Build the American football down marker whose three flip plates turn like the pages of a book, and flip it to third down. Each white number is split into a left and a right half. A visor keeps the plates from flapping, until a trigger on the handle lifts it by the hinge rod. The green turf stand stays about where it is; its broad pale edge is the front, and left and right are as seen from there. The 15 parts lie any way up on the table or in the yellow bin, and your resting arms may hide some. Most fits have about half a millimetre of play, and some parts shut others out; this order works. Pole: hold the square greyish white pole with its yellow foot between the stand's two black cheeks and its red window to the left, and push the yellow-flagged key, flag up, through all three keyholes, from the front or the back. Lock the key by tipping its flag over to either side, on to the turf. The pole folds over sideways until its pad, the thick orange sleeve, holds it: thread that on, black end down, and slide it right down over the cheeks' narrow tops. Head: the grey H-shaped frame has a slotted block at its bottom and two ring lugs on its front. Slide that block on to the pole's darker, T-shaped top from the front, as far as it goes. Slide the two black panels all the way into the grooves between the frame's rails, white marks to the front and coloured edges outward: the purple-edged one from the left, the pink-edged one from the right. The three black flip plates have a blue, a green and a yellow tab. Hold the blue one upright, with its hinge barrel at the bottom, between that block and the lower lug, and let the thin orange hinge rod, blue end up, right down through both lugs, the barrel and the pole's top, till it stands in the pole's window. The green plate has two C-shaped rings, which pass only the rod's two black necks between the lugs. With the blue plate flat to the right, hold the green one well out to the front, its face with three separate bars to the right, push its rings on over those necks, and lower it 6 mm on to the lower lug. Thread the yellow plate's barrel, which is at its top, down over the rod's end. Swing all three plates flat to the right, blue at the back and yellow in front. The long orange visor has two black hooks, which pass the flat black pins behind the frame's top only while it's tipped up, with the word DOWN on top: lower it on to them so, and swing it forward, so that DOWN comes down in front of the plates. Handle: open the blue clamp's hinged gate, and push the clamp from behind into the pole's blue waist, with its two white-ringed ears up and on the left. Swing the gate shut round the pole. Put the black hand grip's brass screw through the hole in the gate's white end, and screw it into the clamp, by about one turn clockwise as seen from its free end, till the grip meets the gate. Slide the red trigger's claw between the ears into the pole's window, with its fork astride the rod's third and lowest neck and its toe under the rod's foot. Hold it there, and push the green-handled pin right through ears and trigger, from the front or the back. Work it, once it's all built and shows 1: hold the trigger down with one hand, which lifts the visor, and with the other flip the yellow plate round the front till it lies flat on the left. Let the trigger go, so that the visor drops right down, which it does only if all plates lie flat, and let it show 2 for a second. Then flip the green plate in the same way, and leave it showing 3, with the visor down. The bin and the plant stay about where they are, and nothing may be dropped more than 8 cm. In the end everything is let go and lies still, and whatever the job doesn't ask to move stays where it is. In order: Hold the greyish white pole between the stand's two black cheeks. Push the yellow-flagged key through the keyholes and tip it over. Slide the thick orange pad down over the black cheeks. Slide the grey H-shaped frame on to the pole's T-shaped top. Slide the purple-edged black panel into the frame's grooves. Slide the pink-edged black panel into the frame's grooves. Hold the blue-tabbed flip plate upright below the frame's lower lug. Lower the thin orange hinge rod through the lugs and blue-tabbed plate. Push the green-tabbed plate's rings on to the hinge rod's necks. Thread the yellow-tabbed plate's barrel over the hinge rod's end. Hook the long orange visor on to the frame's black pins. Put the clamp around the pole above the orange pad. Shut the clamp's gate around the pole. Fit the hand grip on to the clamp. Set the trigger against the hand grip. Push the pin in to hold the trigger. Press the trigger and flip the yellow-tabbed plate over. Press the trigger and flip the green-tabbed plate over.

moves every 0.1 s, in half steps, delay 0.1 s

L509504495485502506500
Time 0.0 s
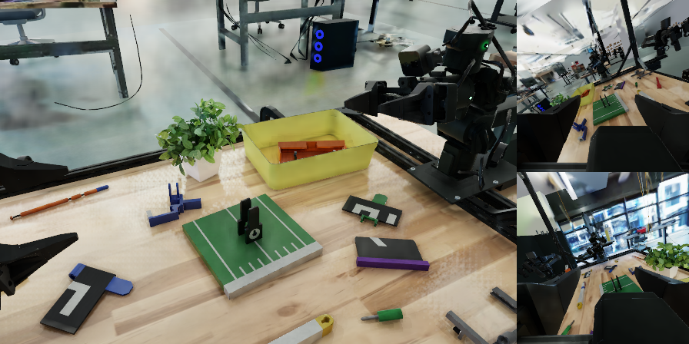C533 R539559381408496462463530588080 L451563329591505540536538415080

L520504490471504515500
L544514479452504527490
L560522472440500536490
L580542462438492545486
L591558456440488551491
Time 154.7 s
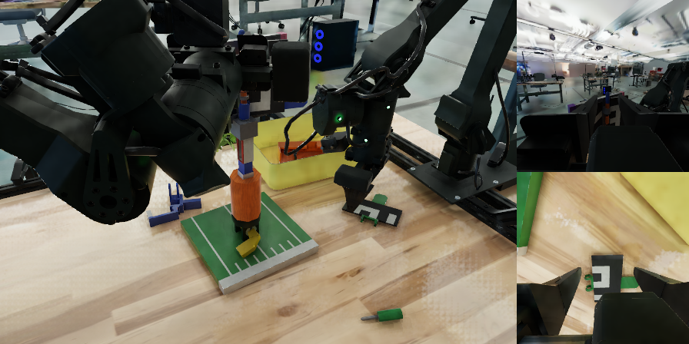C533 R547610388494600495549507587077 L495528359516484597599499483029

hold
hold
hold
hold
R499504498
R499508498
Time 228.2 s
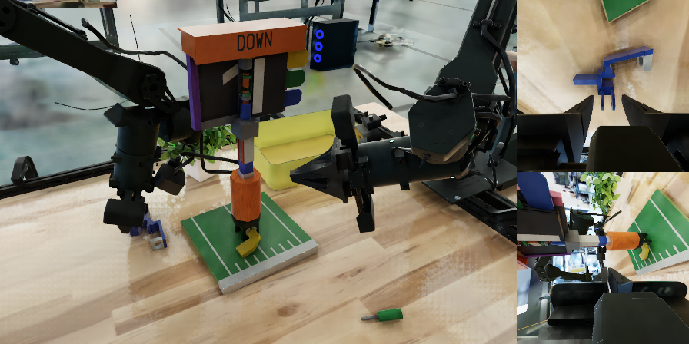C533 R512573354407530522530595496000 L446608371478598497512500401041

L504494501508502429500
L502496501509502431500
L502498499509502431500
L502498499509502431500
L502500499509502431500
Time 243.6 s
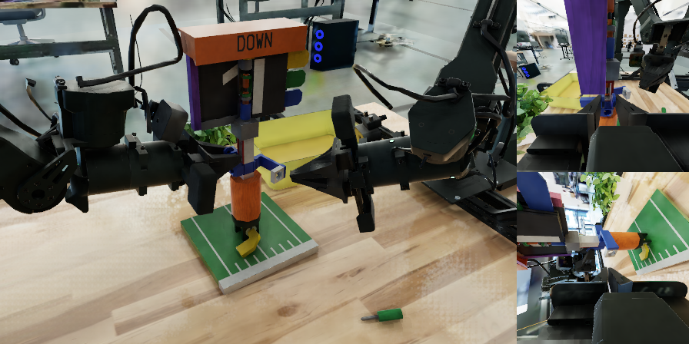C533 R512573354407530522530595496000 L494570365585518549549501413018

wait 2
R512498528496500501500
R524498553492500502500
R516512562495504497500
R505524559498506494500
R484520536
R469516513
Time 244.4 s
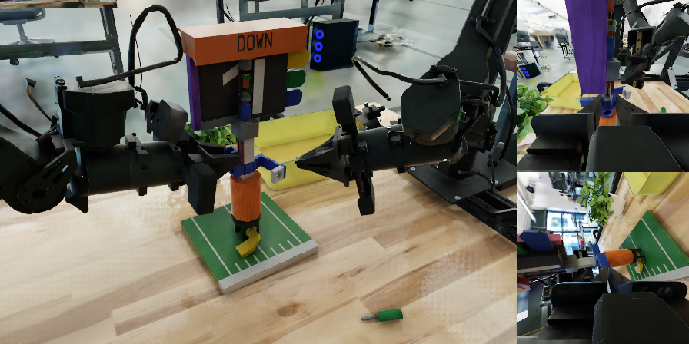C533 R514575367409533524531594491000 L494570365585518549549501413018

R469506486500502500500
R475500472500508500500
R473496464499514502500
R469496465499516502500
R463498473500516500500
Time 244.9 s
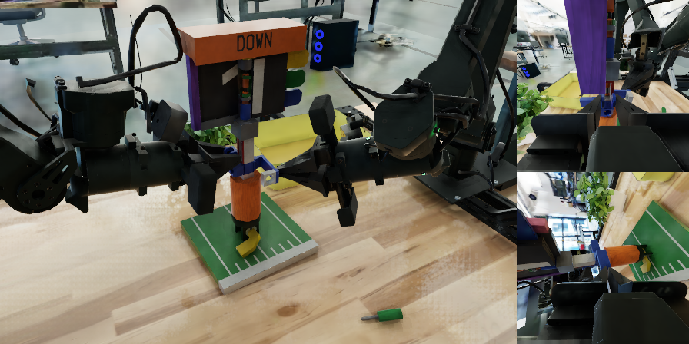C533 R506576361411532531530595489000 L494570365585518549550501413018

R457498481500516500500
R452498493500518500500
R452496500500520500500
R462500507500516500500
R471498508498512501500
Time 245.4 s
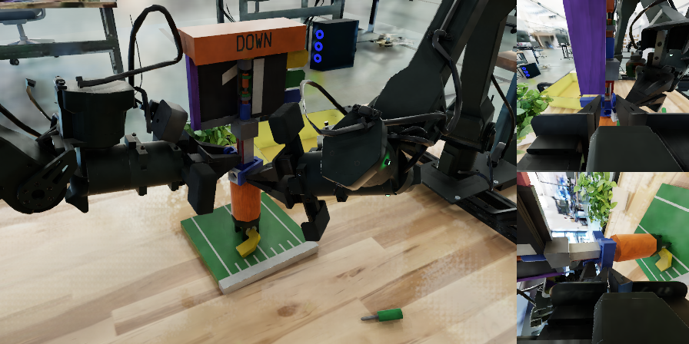C533 R495576359416532544528595484000 L494570365585518549550501413018

R485500506500506500500
R496498501
R509500487
R517502472
R529494464
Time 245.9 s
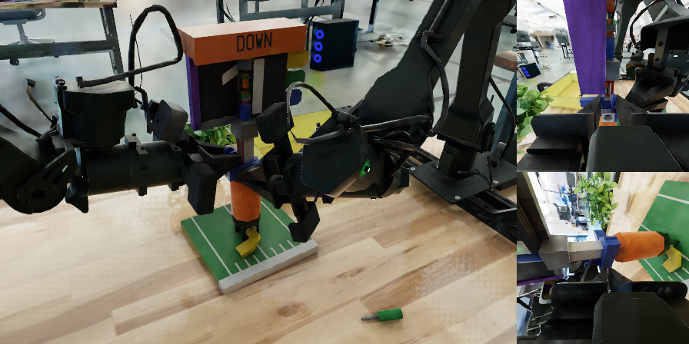C533 R495576358417532546528595484000 L494570365585518549550501413018

R538488466
R545484468
R545482474
R527490486
R507496496
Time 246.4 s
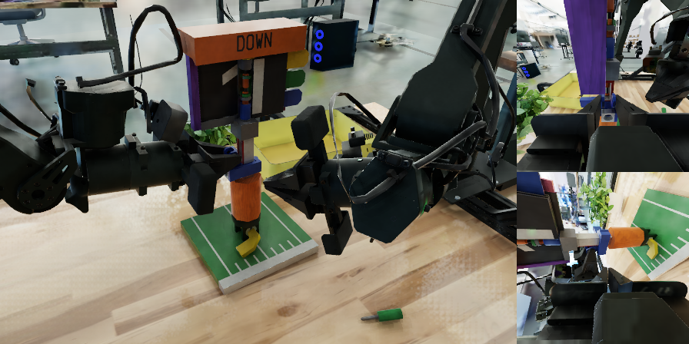C533 R504573351417532546527595483000 L494570365585518549550501413018

hold
hold
hold
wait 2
R508498506487496491514 L500500500500500500518
R515496514474494483506 L501500498500500500518
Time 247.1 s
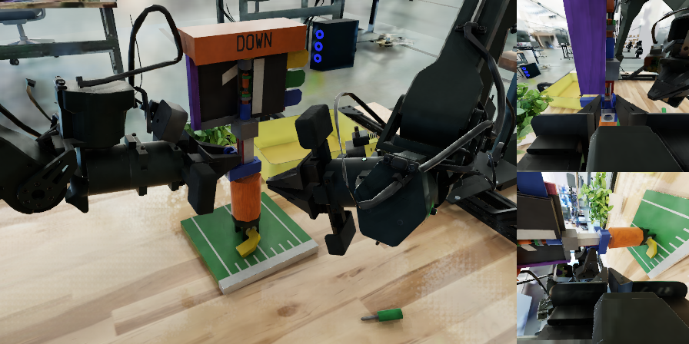C533 R504572351418534545528594481002 L494570365585518549550501413019

R530494518457484473505 L480496487500500500516
R544492521442478467500 L460496476
R560488514434470467500 L450494473
R571482506433466470500 L453494474
R579474506433464476506 L473496485
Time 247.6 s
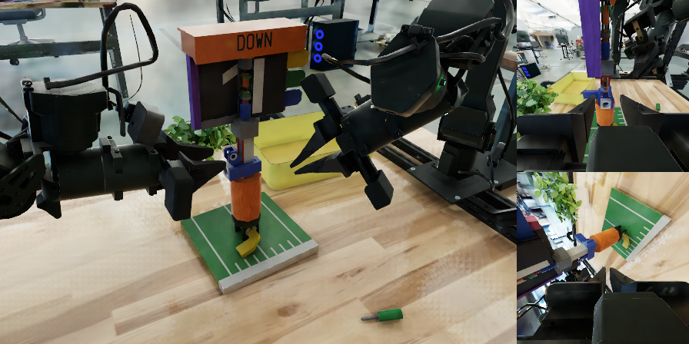C533 R516569355426568503557565450005 L485569360585518549549501413035

R584468511431464479506 L490500495
R570464540433482484507
R551458568434500488505
R509472602455532488506
R477486619475554485500
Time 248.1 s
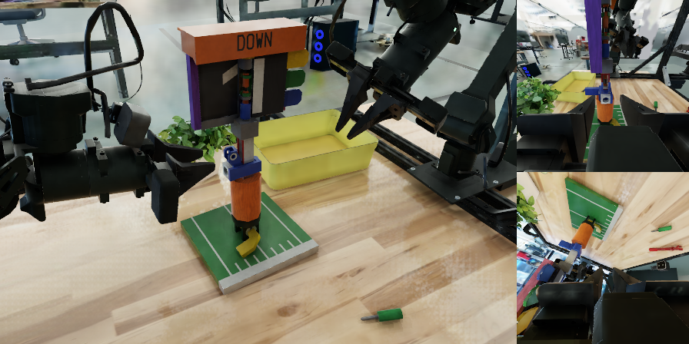C533 R530561365436566461568527432014 L484569360585518549549501413035

R458518625492558467505
R455542617500552452500
R461568607502542437505
R467580599502536430500
R478592594497530426506
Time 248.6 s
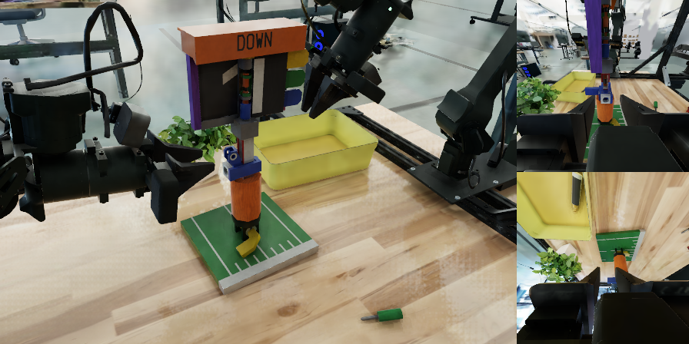C533 R520570395452587485536504407021 L484569359585518549549501413035

R486596587493526425505
R500596584487524427506
R507594575484522430500
R512572555485516448500
R511550536487512464500
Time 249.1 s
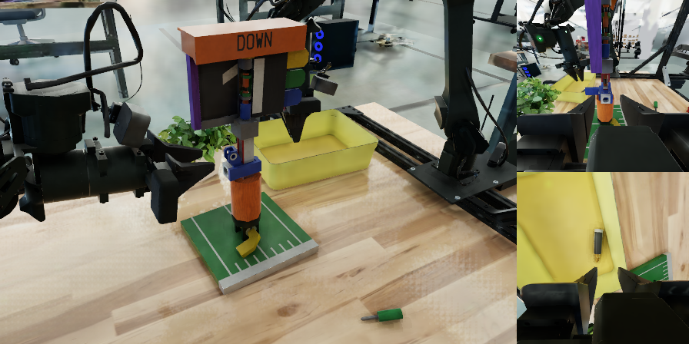C533 R519593416508598481510480403029 L484569359585518549549501413035

R505524517493506483500
R502508506498502494500
hold
hold
hold
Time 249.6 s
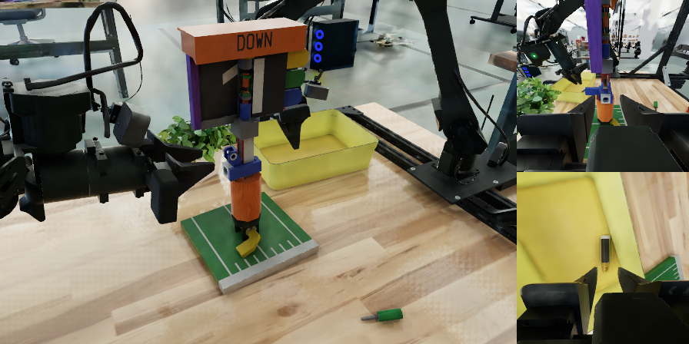C533 R520598419519595476504475403029 L484569359585518549549501413035

hold
R505522496500500500505
R509544489498500499505
R511556488498500499505
R511552488
R506532492
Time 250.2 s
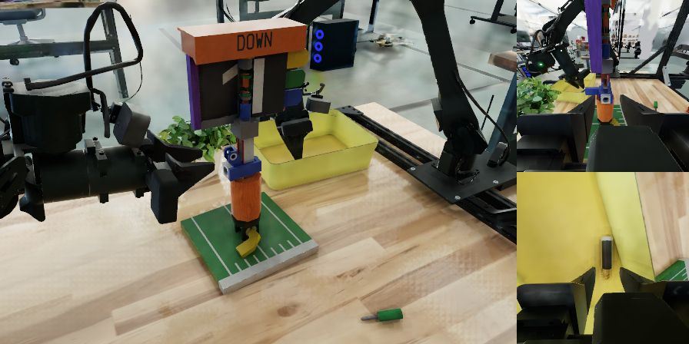C533 R522607417519595476504474403035 L484569359585518549549501413035

R503512495
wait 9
R502504499
R503506497499500498500
R505508496
R501508498
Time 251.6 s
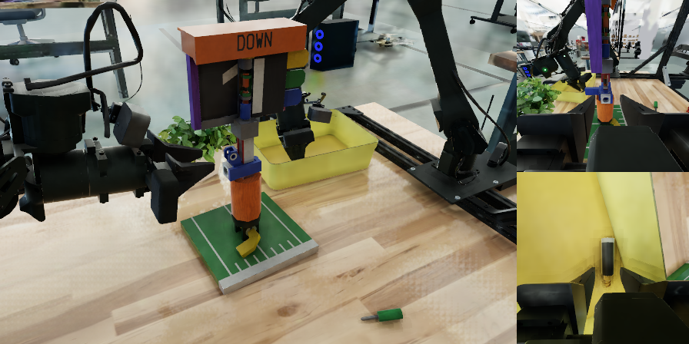C533 R523610416520595475504474403035 L484569359585518549549501413035

R501510498501500498500
R499508498
R502506499
R502506499
R500506500
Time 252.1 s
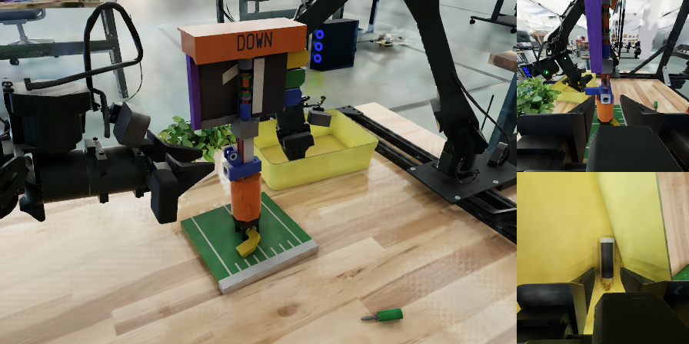C533 R523611416520595475504474403035 L484569359585518549549501413035

R500500500
R500500500
R500500500
R500498500
hold
R500498500
R498498501
R498498501501500502464
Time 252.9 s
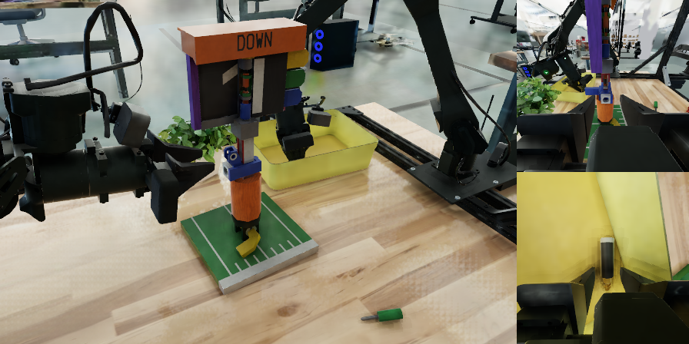C533 R523611416520595475504474403035 L484569359585518549549501413035

R499498498501500502464
R500500500500500500477
R500500500500500500482
R500500500500500500482
R500500500500500500482
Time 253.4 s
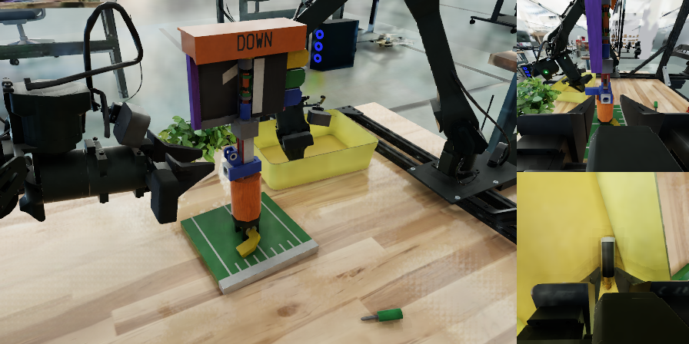C533 R523611416520595476504474403019 L484569359585518549549501413035

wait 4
R500470500 L503502497484500494500
R502438499 L503506495469500488500
R501414498 L505512490448498478500
R503408497 L507516488432498474500
R507414475501480510490 L506516486423496471500
R512424455502462520490 L506514486423496473500
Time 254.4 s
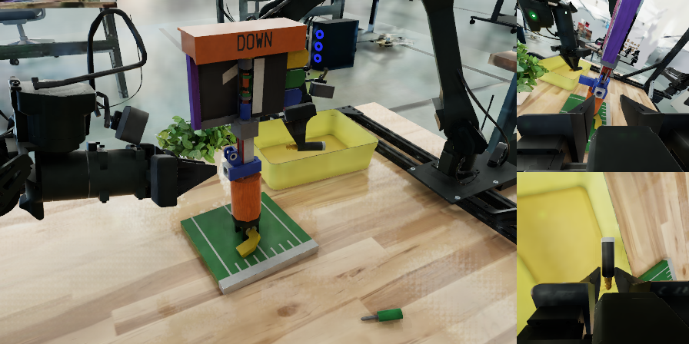C533 R524592414520595477507475403019 L485572357588524541548453426035

R523434431501440531490 L506516484421494473500
R533438420501430537490 L504514486420494476500
R545446418502424537490 L504514484419492478505
R546452424504422534490 L504514484421490479505
R551464433505422532490 L504512484419488480500
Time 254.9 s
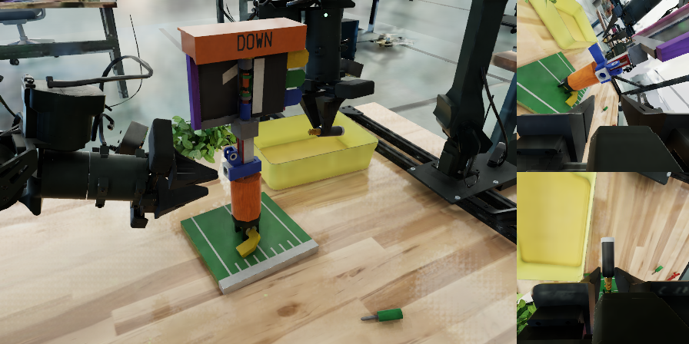C533 R532577395503599484566487426019 L486576354590531531538410480039

R553470439507422529490 L504510484419488480500
R551478447512422526490 L501512483418488482500
R549482454516422525490 L501512483418486484500
R541490463524422518490 L501512483419486488500
R533496470529424514490 L499512484420486490500
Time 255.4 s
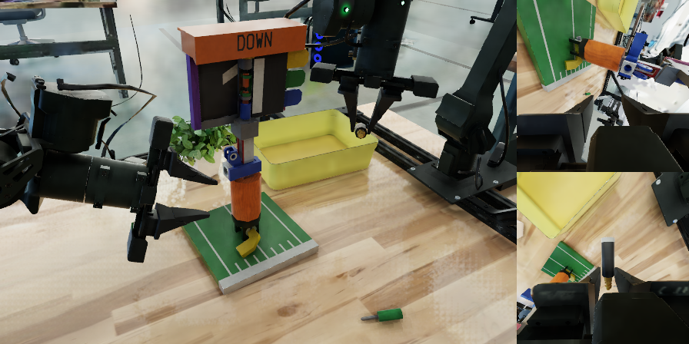C533 R544571382490599492599509486019 L486579350591536519523416550039

R516502477538428510490 L499508484418484491505
R503504480548432507490 L499510482418482491505
R489502478552434506490 L499508484421482494500
R488502474552434506490 L499508482424484495500
R472500460548432509490 L498506486441486497500
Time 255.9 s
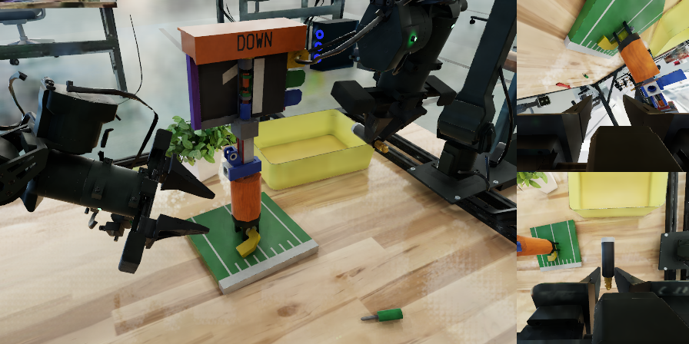C533 R545572376481596519589508544019 L485581346591540509508462592044

R456500448547432509490 L499504490456490498500
R431508429544430508490 L498504494477496500500
R414516415542430507490 L499500498494498500500
R401528412535438504490
R395536418532446501490
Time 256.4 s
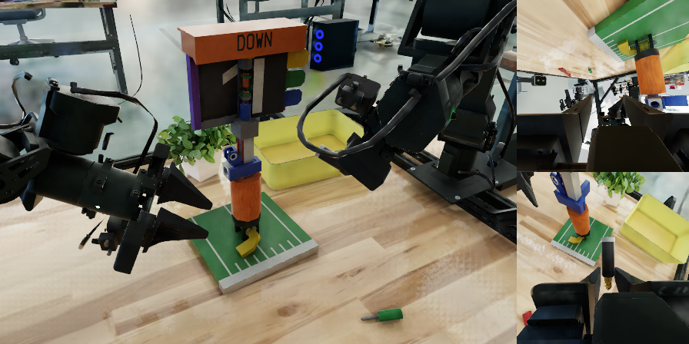C533 R528576357456582536543484589019 L485582344591541505501487599044

R388546431527456500490
R386550440525460499490
R408546456518470499490
R429538471516476499490
R464518485509488502490
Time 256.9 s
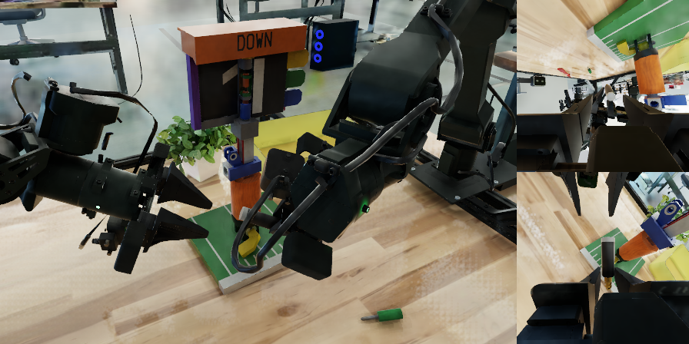C533 R505587345446576536515466593019 L485582344591541505501486599044

R488504495
hold
hold
hold
L519506501
L538512501
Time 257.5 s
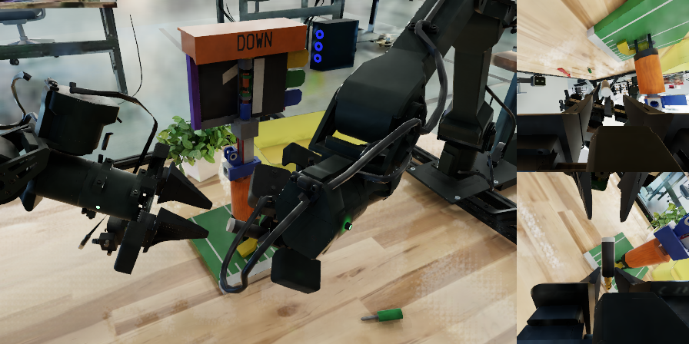C533 R502589344445575537512464592019 L485582344591541505501486599044

L546512501502498501500
L542514500
L532512501
L523508501
L513504500500500500460
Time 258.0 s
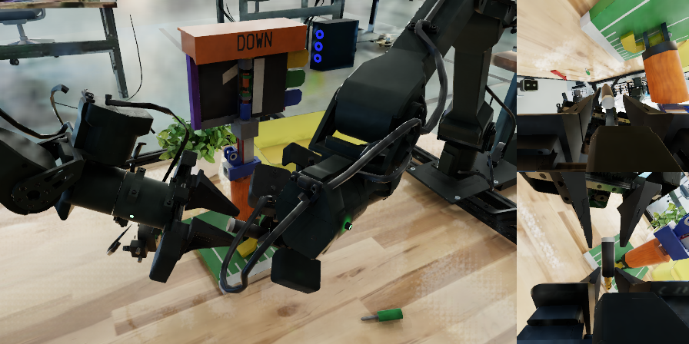C533 R502589344445575537512464592019 L494586344590542506501484599044

L504500501500500500460
L500500500500500500469
L500500500500500500483
L500502500500500500483
L502500499500500500483
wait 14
R500500500499500498526
R500500500499500498526
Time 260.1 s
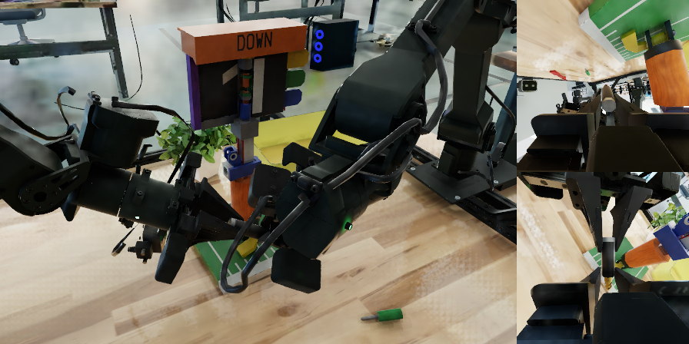C533 R502589344445575537512464592022 L496586344590542506501484599018

R514480490498500501522
R528464483500500500505
R535456477
R534458480
R509476487507486502500
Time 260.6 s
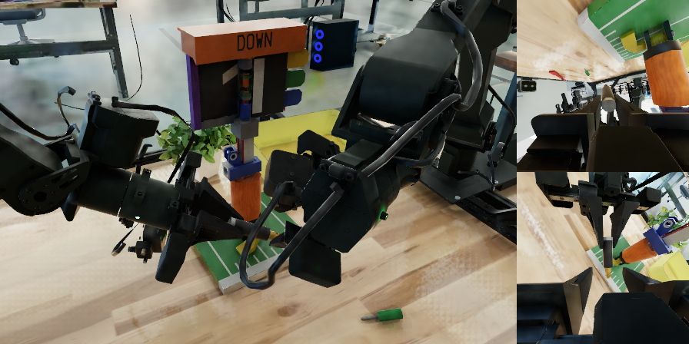C533 R508581340445575536512464593044 L496586344590542507500484599018

R488496489512472507500
R473504493529452512500
R469500493539440518500
R474494503550440521500
R479488513555444523500
